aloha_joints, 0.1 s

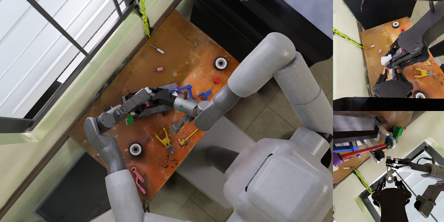R joints 118 7 -140 -114 16 58 5, 502 2 239, 84 22 -50, 14 80 58, 30. L joints -92 25 114 -58 -55 -1 -64, 513 35 188, -10 -63 -77, -97 24 -7, 23. Camera 368 78 1330, 3 -6 -100, -78 -62 1
[-1.613, 0.434, 1.983, -1.009, -0.968, -0.023, -1.111, 0.32, 2.054, 0.122, -2.443, -1.985, 0.276, 1.009, 0.095, 0.41]

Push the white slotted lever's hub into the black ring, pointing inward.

[-1.615, 0.437, 1.981, -1.009, -0.970, -0.029, -1.108, 0.00, 2.054, 0.122, -2.443, -1.985, 0.276, 1.009, 0.095, 0.00]
